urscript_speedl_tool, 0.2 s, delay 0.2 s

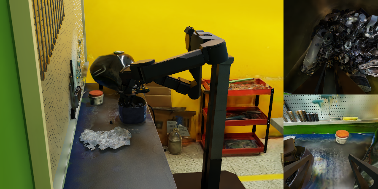R -85 664 2007, -93 35 -12, -12 3 99, 99. L -96 749 1834, -7 100 -5, 67 1 -74, 19. Camera 824, 0 34 94, 100 0 0

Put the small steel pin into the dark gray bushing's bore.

speedl(in_tool([0.000, 0.000, 0.000, 0.00, 0.00, 0.00]), a=5) # right
rq_move(3) # right
speedl(in_tool([0.004, -0.003, 0.025, 0.00, 0.00, 0.00]), a=5) # left
rq_move(206) # left
